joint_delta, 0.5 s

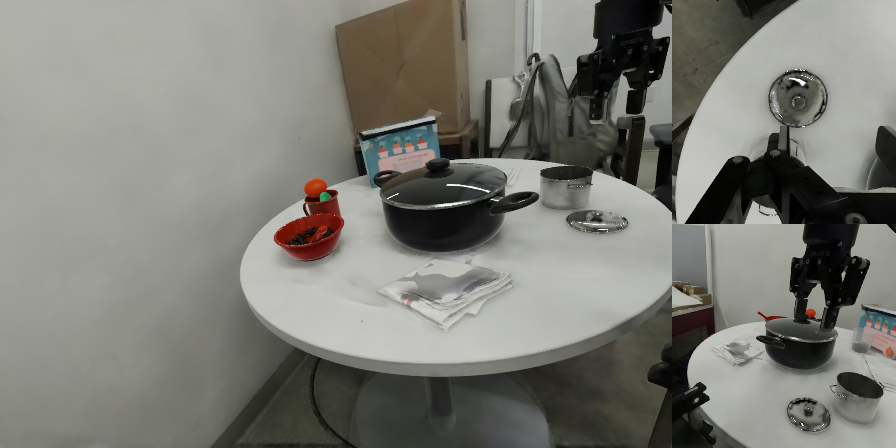R joints -10 -3 -19 -152 -2 148 -4, 366 -193 202, -3 3 -100, 39 92 2, 61. Camera 184 462 345, 79 -47 -40, -58 -79 -21

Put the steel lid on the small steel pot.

R489643525506610656462495
